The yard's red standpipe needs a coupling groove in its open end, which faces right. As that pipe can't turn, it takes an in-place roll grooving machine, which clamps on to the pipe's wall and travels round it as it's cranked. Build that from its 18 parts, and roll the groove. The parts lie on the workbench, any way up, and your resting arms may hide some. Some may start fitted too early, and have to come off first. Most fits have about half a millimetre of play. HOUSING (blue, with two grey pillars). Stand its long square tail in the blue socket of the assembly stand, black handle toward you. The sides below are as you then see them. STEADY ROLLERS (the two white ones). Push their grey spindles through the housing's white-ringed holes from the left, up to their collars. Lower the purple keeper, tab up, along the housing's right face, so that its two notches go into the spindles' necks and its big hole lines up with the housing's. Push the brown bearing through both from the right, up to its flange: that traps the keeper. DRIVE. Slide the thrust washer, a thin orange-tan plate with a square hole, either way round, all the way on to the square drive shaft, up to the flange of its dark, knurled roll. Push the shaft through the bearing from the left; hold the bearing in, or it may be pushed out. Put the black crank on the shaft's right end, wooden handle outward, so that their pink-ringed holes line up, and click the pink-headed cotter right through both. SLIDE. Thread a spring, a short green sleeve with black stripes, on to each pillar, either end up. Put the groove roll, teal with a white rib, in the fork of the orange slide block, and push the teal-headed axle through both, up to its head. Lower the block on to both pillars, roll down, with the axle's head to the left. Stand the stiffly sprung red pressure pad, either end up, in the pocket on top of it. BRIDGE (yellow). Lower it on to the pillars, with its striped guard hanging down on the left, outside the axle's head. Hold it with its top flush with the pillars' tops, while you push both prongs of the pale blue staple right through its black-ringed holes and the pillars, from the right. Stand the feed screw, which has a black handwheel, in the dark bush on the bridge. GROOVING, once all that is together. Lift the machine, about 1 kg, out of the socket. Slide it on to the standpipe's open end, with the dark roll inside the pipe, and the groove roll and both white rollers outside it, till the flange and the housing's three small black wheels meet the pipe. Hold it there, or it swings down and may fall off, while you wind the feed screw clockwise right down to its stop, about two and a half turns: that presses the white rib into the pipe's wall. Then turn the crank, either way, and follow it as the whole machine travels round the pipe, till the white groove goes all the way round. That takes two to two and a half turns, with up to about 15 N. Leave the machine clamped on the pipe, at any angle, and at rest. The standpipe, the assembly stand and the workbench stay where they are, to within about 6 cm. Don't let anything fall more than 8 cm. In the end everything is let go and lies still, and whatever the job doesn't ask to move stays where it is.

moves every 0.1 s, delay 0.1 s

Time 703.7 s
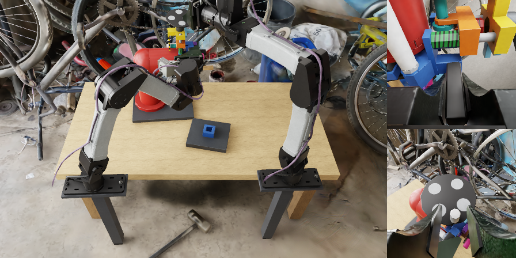C548 R497638501434508575575494566038 L503672501482489598507401490018

R499508503 L487505503498494500490
R500504502 L487505503498494500490
L487505503498494500490
L487505503498494500490
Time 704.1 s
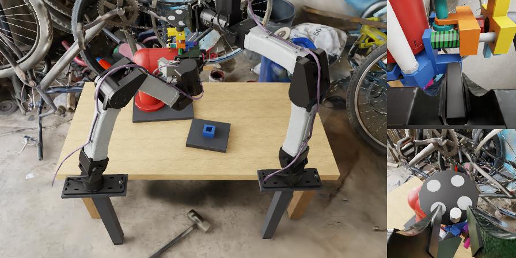C548 R496640502434509575574494566038 L503672501482489598507401490018

L487505503498494500490
L487505503498494500490
R501500500500500500462 L487505503498494500490
R501500499500500500462 L487505503498494500490
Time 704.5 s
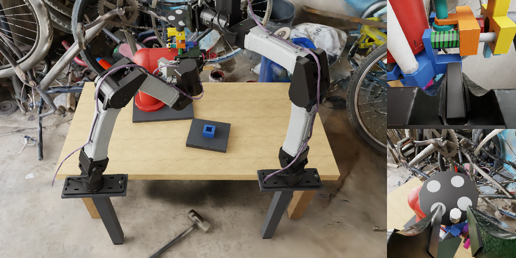C548 R496640502434509575575494566017 L503672501482489598507401490018

R500499499500500500481 L487505503498494500490
R500500499499500500487 L487505503498494501490
R500500499499500500487 L487505503498494501490
R501500499499500500487 L487505503498494500490
L487505503498494501490
L487505503498494501490
L487505503498494501490
L487505503498494500490
L487505503498494500490
L487505503498494501490
L487505503498494501490
L487505503498494500490
L487505503498494500490
L487505503498494501490
L487505503498494501490
L487505503498494500490
L487505503498494500490
R493500495499497500490 L487505503498494501490
R485500490498495501490 L487505503498494501490
R479499485498494502490 L487505503498494501490
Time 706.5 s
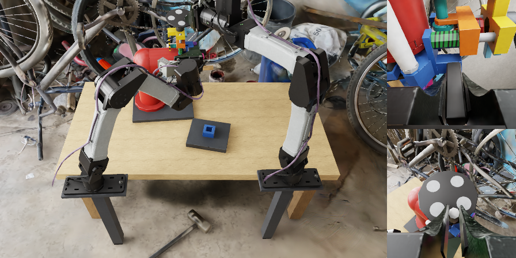C548 R496640502434509575575494566014 L503672501482489598507401490018

R473499480499493502490 L487505503498494500490
R472498481499494502490 L487505503498494500490
R472498483500495503490 L487505503498494501490
R470498483500495503490 L487505504498494501490
